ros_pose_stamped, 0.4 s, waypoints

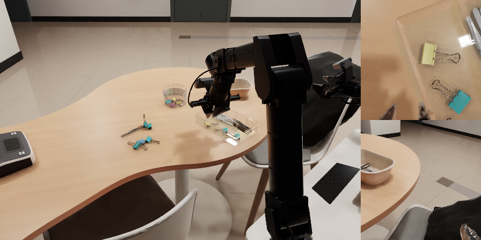R 248 -315 132, 99 -9 -13, -8 -99 6, 88. L 410 107 79, 35 -10 -93, -37 -93 -4, 19. Camera -119 709 565, 63 -56 -53, -66 -75 0
right_pose: {position: {x: 0.2481, y: -0.3146, z: 0.1319}, orientation: {x: 0.752, y: -0.012, z: 0.657, w: 0.050}}
right_gripper: {position: 0.0878}
left_pose: {position: {x: 0.4098, y: 0.1069, z: 0.0786}, orientation: {x: 0.964, y: -0.188, z: 0.185, w: 0.018}}
left_gripper: {position: 0.0187}

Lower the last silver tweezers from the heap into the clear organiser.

right_pose: {position: {x: 0.2481, y: -0.3146, z: 0.1320}, orientation: {x: 0.752, y: -0.012, z: 0.657, w: 0.050}}
left_pose: {position: {x: 0.4958, y: 0.2277, z: 0.0822}, orientation: {x: 0.881, y: -0.421, z: 0.216, w: 0.002}}
left_gripper: {position: 0.0195}
